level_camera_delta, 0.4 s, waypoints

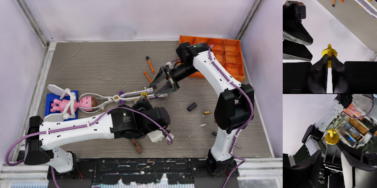R 36 693 410, -87 37 -32, 49 67 -56, 36. L 1 700 372, 23 65 72, -75 59 -29, 6. Camera 962, -1 87 49, 100 2 0

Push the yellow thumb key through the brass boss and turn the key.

R511501498503499493552 L500500500500500500494
